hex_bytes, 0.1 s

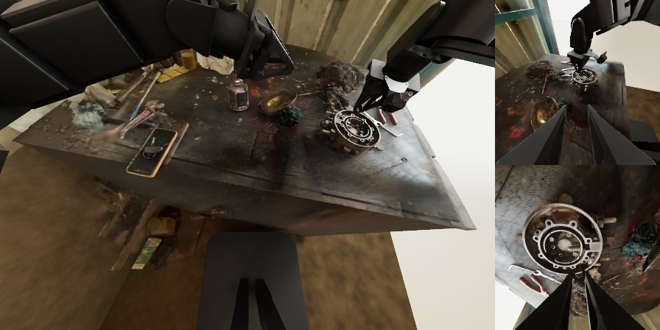R 312 249 331, -6 99 14, -91 -11 40, 19. L 70 128 296, 90 42 15, 13 8 -99, 33. Base. Camera 352, 0 86 50, 100 0 0

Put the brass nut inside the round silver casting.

82C7BC80982289D8A3FFF800800800800800800A91800800800
